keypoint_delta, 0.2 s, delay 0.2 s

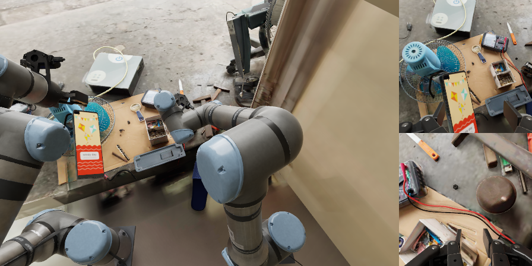R -125 838 633, 0 93 37, 78 23 -58, 36. L -414 516 469, -2 88 48, 100 0 4, 87. Camera 938, 0 82 57, 100 0 0

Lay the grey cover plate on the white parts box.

R464534391502505490464509469
